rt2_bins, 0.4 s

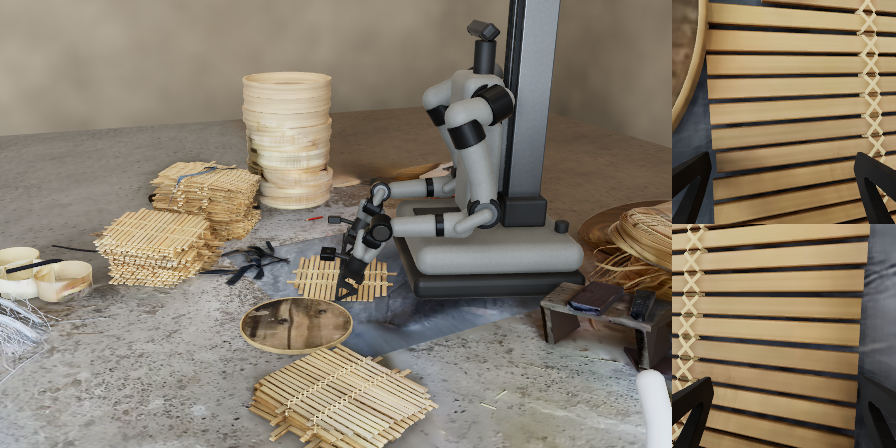R 413 -141 25, 49 19 -85, -3 -97 -23, 90. L 442 105 28, 44 -31 -84, -18 -95 25, 90. Base. Camera 560 1963 908, -5 -94 -34, -100 6 0

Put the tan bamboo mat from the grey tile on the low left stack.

0 129 112 135 117 132 126 2 133 144 138 140 130 133 2 128 128 128
